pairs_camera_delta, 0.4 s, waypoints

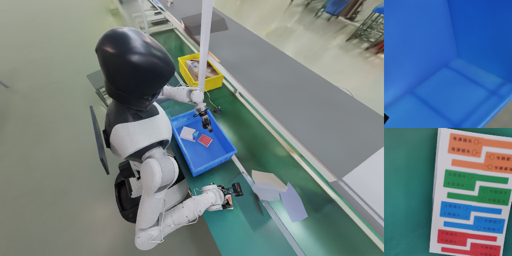R 211 422 840, 50 37 79, 20 83 -51, 120. L 122 11 958, 37 88 30, 15 27 -95, 83. Camera 1054, 0 -52 -85

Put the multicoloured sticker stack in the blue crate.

R: position x=-5 y=+18 z=+6 rotation rx=-0.8 ry=-3.1 rz=+5.0 | L: position x=-29 y=-40 z=+3 rotation rx=-11.7 ry=-1.9 rz=-5.0 grip=-14
